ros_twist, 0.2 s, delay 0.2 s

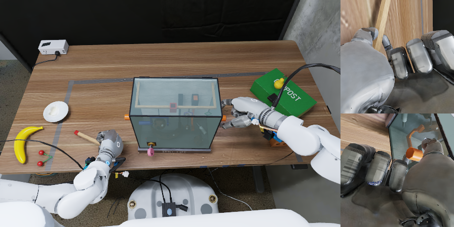R 394 -174 199, 3 42 -91, -100 8 0, 36, tips -63 -142 230, -62 -188 231, -28 -145 132, -7 -147 129, 13 -153 122. L 394 286 38, 44 73 -52, 87 -49 5, 9, tips -62 157 214, -63 176 216, -33 152 123, -12 153 120, 8 160 113. Camera 33 31 868, 51 -3 -86, -7 -100 0

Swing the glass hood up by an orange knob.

right_twist: {linear: {x: -0.001, y: 0.000, z: -0.024}, angular: {x: 0.00, y: 0.00, z: 0.00}}
right_gripper: {position: 0.035}
right_thumb: {thumb_x: 0.000, thumb_y: 0.000, thumb_z: 0.000}
right_index: {index_x: 0.000, index_y: 0.000, index_z: 0.000}
right_middle: {middle_x: 0.000, middle_y: 0.000, middle_z: 0.000}
right_ring: {ring_x: 0.000, ring_y: 0.000, ring_z: 0.000}
right_little: {little_x: 0.000, little_y: 0.000, little_z: 0.000}
left_twist: {linear: {x: 0.003, y: -0.003, z: 0.001}, angular: {x: 0.00, y: 0.00, z: 0.00}}
left_gripper: {position: 0.000}
left_thumb: {thumb_x: 0.000, thumb_y: 0.000, thumb_z: 0.000}
left_index: {index_x: 0.000, index_y: 0.000, index_z: 0.000}
left_middle: {middle_x: 0.000, middle_y: 0.000, middle_z: 0.000}
left_ring: {ring_x: 0.000, ring_y: 0.000, ring_z: 0.000}
left_little: {little_x: 0.000, little_y: 0.000, little_z: 0.000}
